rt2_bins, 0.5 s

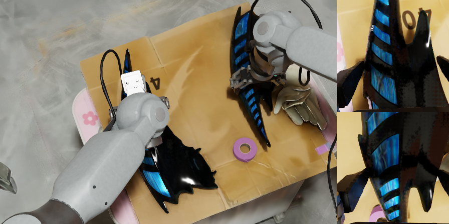R 600 -355 81, 6 -4 -100, -31 -95 2, 86. L 672 -77 77, 46 -12 -88, -18 -98 3, 89. Camera 104 86 1271, 40 -17 -90, -39 -92 0

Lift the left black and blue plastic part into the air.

0 128 128 128 128 128 128 63 128 128 103 128 128 128 56
